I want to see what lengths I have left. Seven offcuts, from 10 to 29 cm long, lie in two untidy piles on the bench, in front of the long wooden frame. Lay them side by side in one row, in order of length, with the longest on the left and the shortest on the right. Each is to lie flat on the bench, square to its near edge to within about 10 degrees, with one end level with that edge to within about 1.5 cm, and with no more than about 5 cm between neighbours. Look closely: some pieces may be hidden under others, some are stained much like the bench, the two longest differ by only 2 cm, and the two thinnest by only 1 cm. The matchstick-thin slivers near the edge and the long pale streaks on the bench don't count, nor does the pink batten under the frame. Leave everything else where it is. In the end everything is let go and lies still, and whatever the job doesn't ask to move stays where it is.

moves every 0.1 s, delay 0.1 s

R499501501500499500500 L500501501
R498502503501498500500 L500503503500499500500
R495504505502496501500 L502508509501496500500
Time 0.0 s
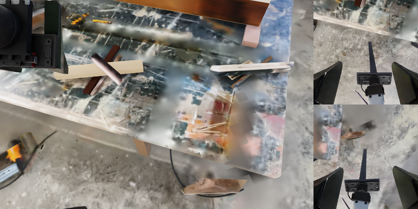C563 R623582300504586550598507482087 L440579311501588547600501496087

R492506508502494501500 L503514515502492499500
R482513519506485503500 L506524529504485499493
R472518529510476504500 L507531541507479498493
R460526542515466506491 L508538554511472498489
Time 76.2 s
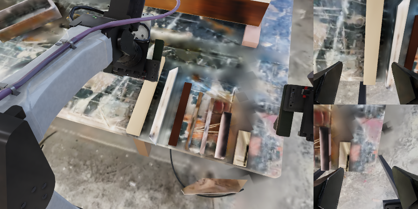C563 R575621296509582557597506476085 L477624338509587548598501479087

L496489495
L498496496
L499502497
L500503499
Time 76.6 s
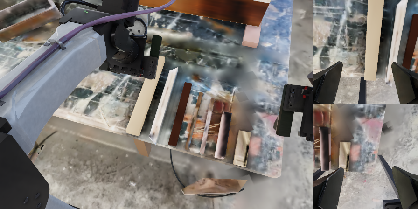C563 R575621296509582557597506476085 L476620337509587549598502479087

L500503501
L501502501
L501502501
L501502501
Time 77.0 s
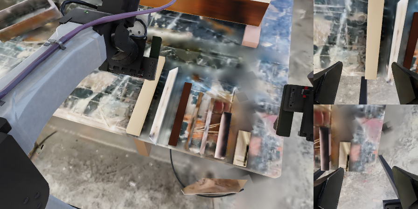C563 R575621296509582557597506476085 L476620337509587548598502478087

L501502501
L501502501
L501502501
L501502501
L501502501
L501502501
L501502501
L501502501
L501502501
L500502501
L500502501
L500501501
L501501501
L501502501
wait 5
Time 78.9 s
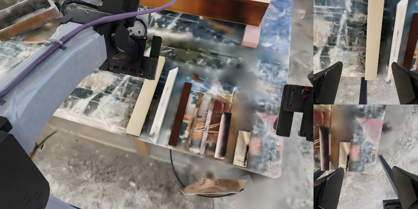C563 R575621296509582557597506476085 L476620337509587549598502478087

hold
hold
hold
hold
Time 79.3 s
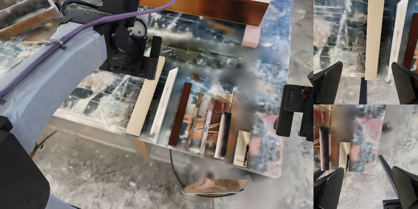C563 R575621296509582557597506476085 L476620337509587549598502478087

done
